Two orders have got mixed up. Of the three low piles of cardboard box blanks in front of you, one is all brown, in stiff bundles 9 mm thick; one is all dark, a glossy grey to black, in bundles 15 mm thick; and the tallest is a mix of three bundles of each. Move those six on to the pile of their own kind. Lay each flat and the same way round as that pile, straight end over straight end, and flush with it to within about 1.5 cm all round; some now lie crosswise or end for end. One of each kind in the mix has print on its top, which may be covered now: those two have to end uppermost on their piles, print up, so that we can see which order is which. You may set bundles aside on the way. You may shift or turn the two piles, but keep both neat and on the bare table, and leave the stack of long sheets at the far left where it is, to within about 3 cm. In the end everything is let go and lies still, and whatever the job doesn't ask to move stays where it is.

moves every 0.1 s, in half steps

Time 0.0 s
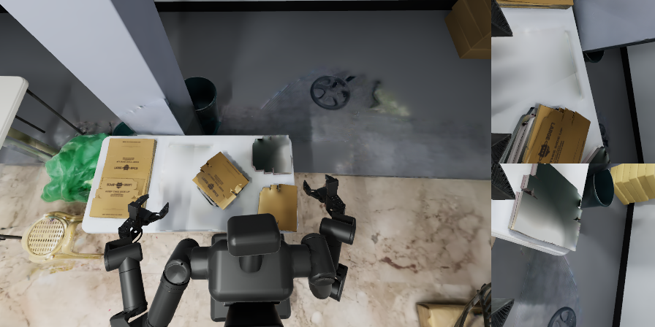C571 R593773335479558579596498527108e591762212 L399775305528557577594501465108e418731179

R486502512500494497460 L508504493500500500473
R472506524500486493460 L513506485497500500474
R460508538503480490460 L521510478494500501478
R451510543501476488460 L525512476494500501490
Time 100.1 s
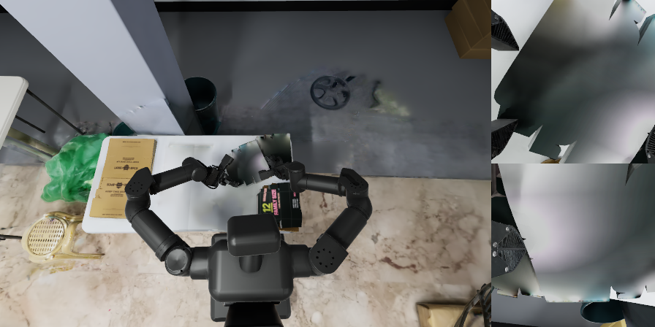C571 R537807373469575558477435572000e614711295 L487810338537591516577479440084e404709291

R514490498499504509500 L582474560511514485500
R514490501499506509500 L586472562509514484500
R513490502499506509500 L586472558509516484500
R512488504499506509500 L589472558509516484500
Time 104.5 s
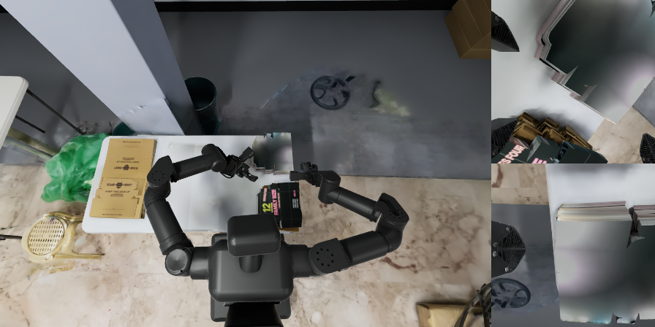C571 R587802359491583555498445583000e636704266 L515803342552585507555473421082e421709302

R512496432490500500500 L503496425
R509496430490500500500 L507494426
R510496433490500500500 L507496426496502499500
R506496430488500499500 L510496425
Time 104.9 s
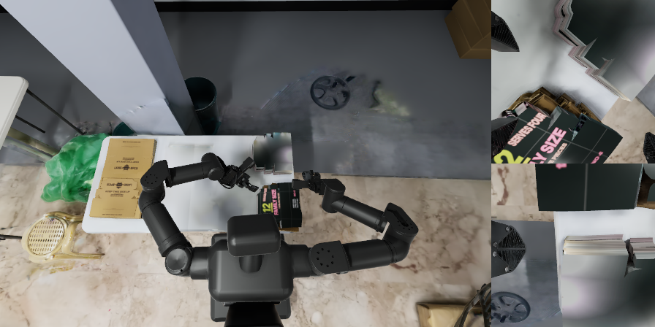C571 R589801345492587548497451587000e640702256 L516801328552586505555471421082e415710299

R505496429488500499500 L509496427
R503496431490498500500 L510498425
R505498429488500499500 L511500427501504498500
R503500425487502501500 L512500422
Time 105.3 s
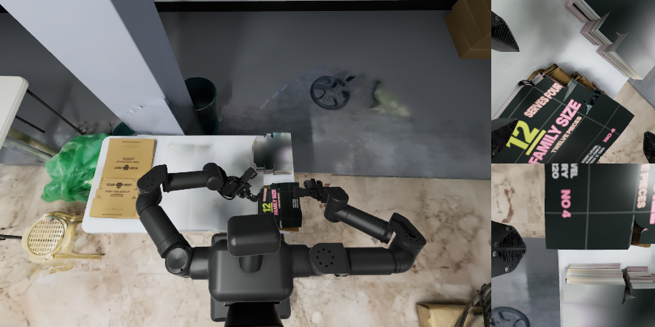C571 R590800331492591541497458591000e641700247 L518800314552585505554472421082e412713296

R499498427487500501500 L512500422
R501498427488500499500 L514502423500502497500
R497498429488502499500 L514502426502502497500
R497500433488502499500e500478476 L512504432
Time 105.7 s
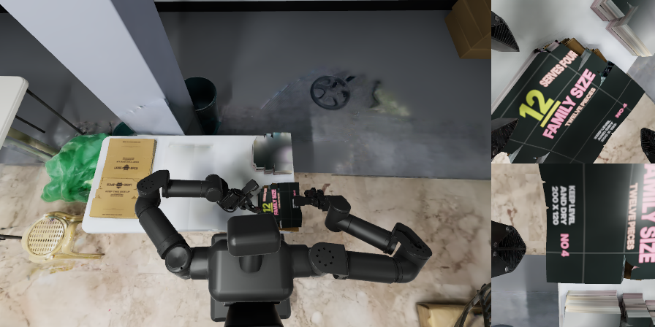C571 R589799317492594534497466594000e642698239 L521800301553584506553473420082e410716294

R499498454493500500500e501480486 L508502451501500498500
R501502461493500500500 L507502463
R500500466493502500500 L506504465501500498500
R498498469 L508504466
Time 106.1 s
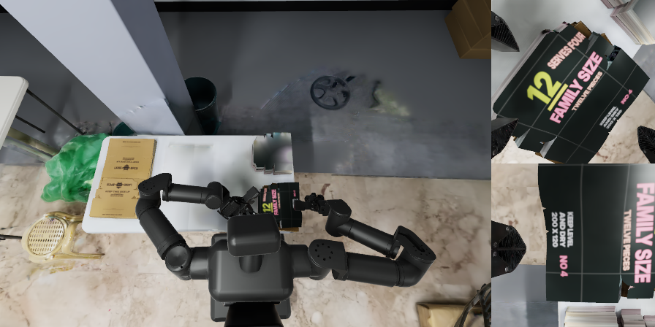C571 R589799309493595530498470595000e642695237 L523800294554584508553473419082e409719292

R499498474496500499500 L507504470501500498500
R501500478 L505502479
R500500483 L504502478
R502502484497502500500 L503502485
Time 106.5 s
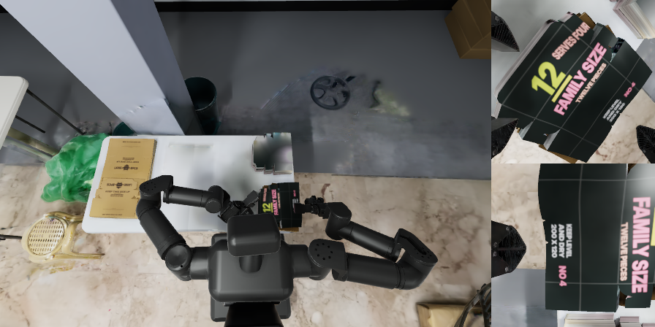C571 R589799306493596528497472596000e642694235 L523800290554583509553474419082e409721292

R502502487 L503504485501502498500
R501500488498500499500 L502502487
R499500487497500498500 L501502486
R499500487 L502502487
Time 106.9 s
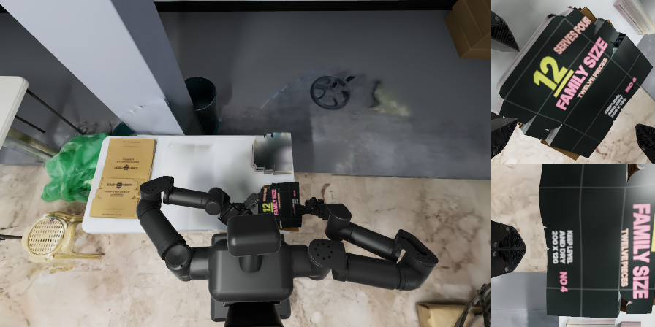C571 R589799303494596526498473596000e642694234 L524800288555583509552474419082e409722291

R498500493 L501504491
L502502494
hold
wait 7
R501522498499500502500 L504524498
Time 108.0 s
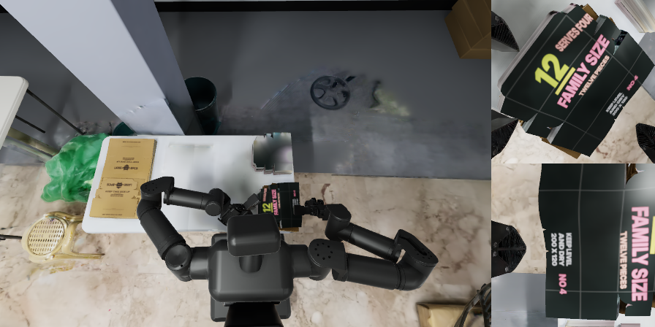C571 R589799303494596526498474596000e642694234 L524801287555583509552474419082e410723291

R501544496 L506546495501498498500
R499548494 L500548493
R498538493 L498538493
R500526497 L500526500
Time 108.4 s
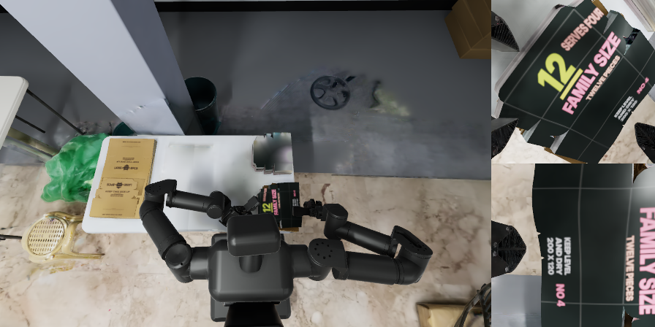C571 R589807302493596526498474597000e642696238 L525809286556582510552474419082e411727290

R498522499499500502500 L501520498
R491514499499500504500 L507512500500500497500
R488510499499500504500 L512508501
R486506499501500506500 L512506501501500496500
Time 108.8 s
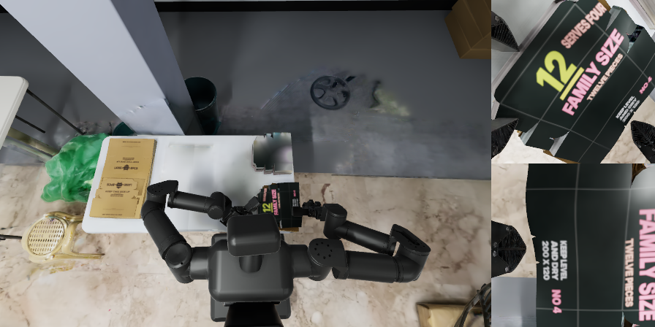C571 R587810302491596525499474597000e642697239 L527811286557581510552473419082e412728289

R484504501501500506500 L513504502
R483502500499498504500 L512500501498500496500
R478500499499496504500 L513496499
R468498496500496507500 L517490500501500496500
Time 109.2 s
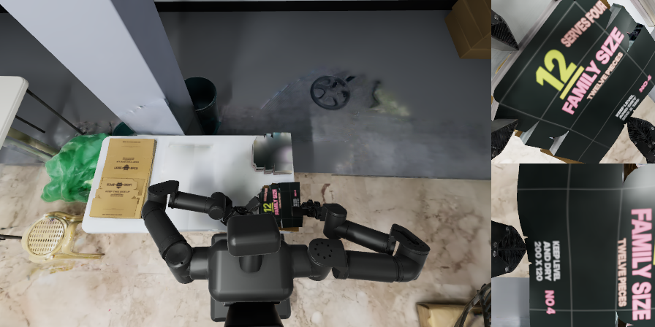C571 R586810302490596526499474597000e642698240 L528812286558581509551472419084e412729289

R458496494499494509500 L520486500502502494500
R451496492500492510500 L524482500500502493500
R443494490499490512500 L527478500501502491500
R445488490499490512500 L527472500501502491506
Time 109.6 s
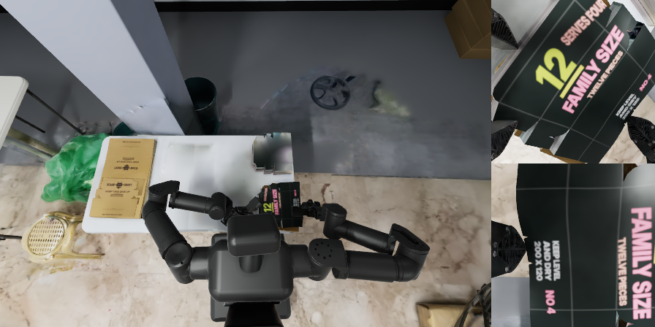C571 R586810302490596526500474597000e642698240 L528812286558581509551472419087e413729290

R445480490499490512500 L526464502501502491500
R451474492499490509500 L523460502500502493500
R458470497500492510500 L518458506502500494500
R461470496501494508500 L517458507502500494500
